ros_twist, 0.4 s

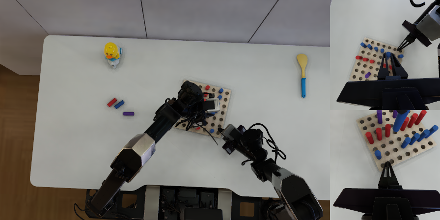R 295 -99 27, 46 62 -64, 81 -59 1, 0. L 350 -48 103, 7 -72 -69, -99 -15 5, 12. Camera 177 103 1302, 14 1 -99, 7 -100 0

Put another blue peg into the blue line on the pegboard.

right_twist: {linear: {x: 0.000, y: 0.000, z: 0.000}, angular: {x: 0.00, y: 0.00, z: 0.00}}
right_gripper: {position: 0.000}
left_twist: {linear: {x: -0.008, y: -0.030, z: -0.062}, angular: {x: -0.02, y: -0.17, z: -0.20}}
left_gripper: {position: 0.000}
